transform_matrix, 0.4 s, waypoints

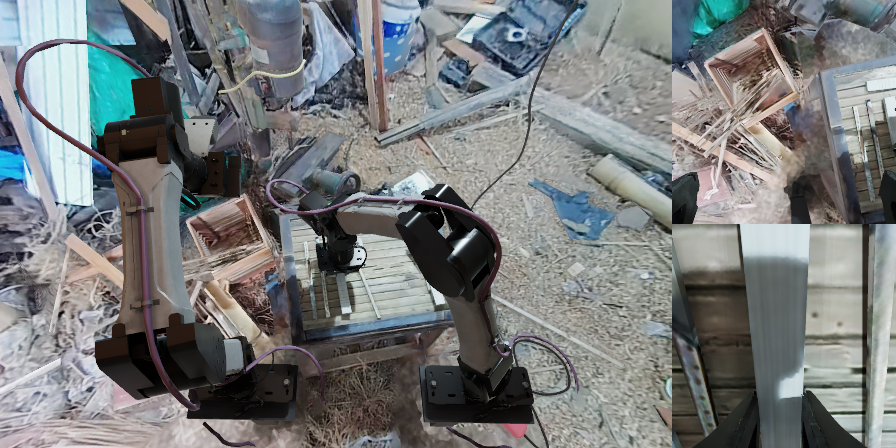R 250 41 20, -2 1 -100, 17 -99 -1, 20. L 279 271 315, 46 -1 -89, -1 -100 0, 90. Camera -152 38 869, 53 1 -85, 1 -100 -1
right matrix: 0.986 0.167 -0.018 0.250 0.167 -0.986 0.011 0.041 -0.016 -0.013 -1.000 0.020; gripper: 0.020
left matrix: 0.887 -0.008 0.462 0.279 -0.006 -1.000 -0.005 0.271 0.462 0.002 -0.887 0.315; gripper: 0.090

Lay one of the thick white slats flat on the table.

right matrix: 0.987 0.164 0.002 0.251 0.164 -0.987 0.007 0.043 0.004 -0.006 -1.000 0.022; gripper: 0.007
left matrix: 0.887 -0.008 0.462 0.279 -0.006 -1.000 -0.006 0.271 0.462 0.003 -0.887 0.315
